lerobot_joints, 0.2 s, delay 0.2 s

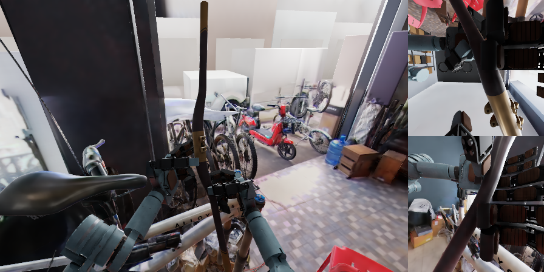R joints 100 -106 44 94 -78 -54 -42, 444 -133 1319, 17 98 -10, -91 20 37, 26, tips -73 -77 105, -77 -118 114, -50 -117 107, -14 -81 60, 5 -92 53. L joints -124 -105 -51 83 26 -29 50, 469 -111 1407, -43 -87 25, 83 -49 -29, 138, tips -80 49 120, -114 203 94, -88 215 90, -12 82 60, 8 92 52. Torso joints 371. Base. Head -15 25. Camera 43 -13 1697, 87 -23 -44, -26 -96 -1
{"right_j1.pos": 100.0, "right_j2.pos": -106.0, "right_j3.pos": 43.7, "right_j4.pos": 94.3, "right_j5.pos": -77.9, "right_j6.pos": -54.5, "right_j7.pos": -41.9, "right_grip.pos": 18, "right_thumb_x.pos": -72.6, "right_thumb_y.pos": -76.9, "right_thumb_z.pos": 104.7, "right_index_x.pos": -77.2, "right_index_y.pos": -118.3, "right_index_z.pos": 114.2, "right_middle_x.pos": -49.6, "right_middle_y.pos": -117.4, "right_middle_z.pos": 107.2, "right_ring_x.pos": -14.1, "right_ring_y.pos": -81.1, "right_ring_z.pos": 60.4, "right_little_x.pos": 5.4, "right_little_y.pos": -92.0, "right_little_z.pos": 53.4, "left_j1.pos": -124.1, "left_j2.pos": -105.3, "left_j3.pos": -50.6, "left_j4.pos": 83.3, "left_j5.pos": 25.5, "left_j6.pos": -29.0, "left_j7.pos": 49.9, "left_grip.pos": 94, "left_thumb_x.pos": -80.5, "left_thumb_y.pos": 49.2, "left_thumb_z.pos": 120.1, "left_index_x.pos": -113.7, "left_index_y.pos": 202.8, "left_index_z.pos": 94.1, "left_middle_x.pos": -88.3, "left_middle_y.pos": 214.9, "left_middle_z.pos": 90.0, "left_ring_x.pos": -12.0, "left_ring_y.pos": 81.8, "left_ring_z.pos": 59.8, "left_little_x.pos": 8.2, "left_little_y.pos": 91.6, "left_little_z.pos": 52.4, "t1.pos": 371.1, "forward.pos": 0.0, "left.pos": 0.0, "turn_left.pos": 0.0, "pan.pos": -15.0, "tilt.pos": 25.1}

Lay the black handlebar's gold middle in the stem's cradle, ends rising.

{"right_j1.pos": 99.9, "right_j2.pos": -106.0, "right_j3.pos": 43.7, "right_j4.pos": 94.7, "right_j5.pos": -78.5, "right_j6.pos": -54.8, "right_j7.pos": -42.5, "right_grip.pos": 0, "right_thumb_x.pos": -72.6, "right_thumb_y.pos": -76.8, "right_thumb_z.pos": 104.7, "right_index_x.pos": -77.1, "right_index_y.pos": -118.2, "right_index_z.pos": 114.2, "right_middle_x.pos": -49.7, "right_middle_y.pos": -117.5, "right_middle_z.pos": 107.2, "right_ring_x.pos": -14.1, "right_ring_y.pos": -81.2, "right_ring_z.pos": 60.6, "right_little_x.pos": 5.4, "right_little_y.pos": -91.8, "right_little_z.pos": 52.8, "left_j1.pos": -123.2, "left_j2.pos": -101.7, "left_j3.pos": -49.3, "left_j4.pos": 88.4, "left_j5.pos": 22.7, "left_j6.pos": -31.7, "left_j7.pos": 50.7, "left_grip.pos": 98, "left_thumb_x.pos": -80.8, "left_thumb_y.pos": 48.1, "left_thumb_z.pos": 120.4, "left_index_x.pos": -115.3, "left_index_y.pos": 205.7, "left_index_z.pos": 91.5, "left_middle_x.pos": -89.9, "left_middle_y.pos": 217.8, "left_middle_z.pos": 87.2, "left_ring_x.pos": -12.0, "left_ring_y.pos": 81.8, "left_ring_z.pos": 59.9, "left_little_x.pos": 8.2, "left_little_y.pos": 91.6, "left_little_z.pos": 52.5, "t1.pos": 371.1, "forward.pos": 0.0, "left.pos": 0.0, "turn_left.pos": 0.0, "pan.pos": -15.0, "tilt.pos": 25.2}
